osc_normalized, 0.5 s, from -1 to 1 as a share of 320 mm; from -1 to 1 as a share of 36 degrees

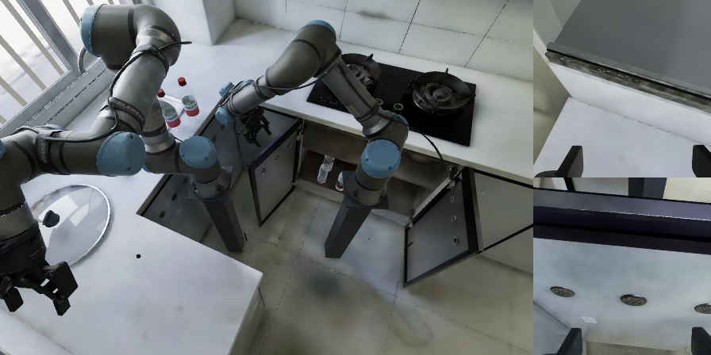R 318 112 624, -32 -56 -76, -87 49 0, 88. L -530 435 1175, -57 0 -82, 0 100 0, 87. Camera -563 1 1723, 52 7 -85, 7 -100 -4

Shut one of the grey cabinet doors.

[-0.072, -0.099, -0.001, 0.008, 0.003, -0.011, 0.68, 0.000, 0.000, 0.000, 0.000, 0.000, 0.000, -0.99]
